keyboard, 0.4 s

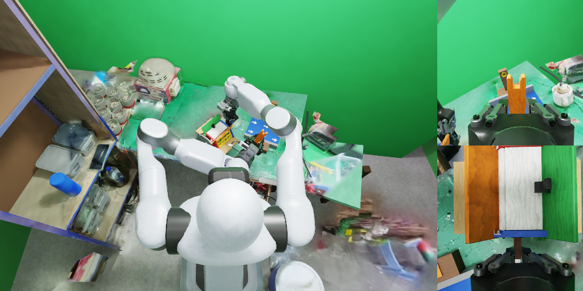R 63 1151 750, -7 99 -7, -72 0 70, 12. L 210 1010 599, 46 42 78, 77 24 -59, 30. Camera 1247, 1 88 48, 100 -1 0

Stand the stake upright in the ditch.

R> x12 L> d11 f35 w26 k1 q5 l6 x14
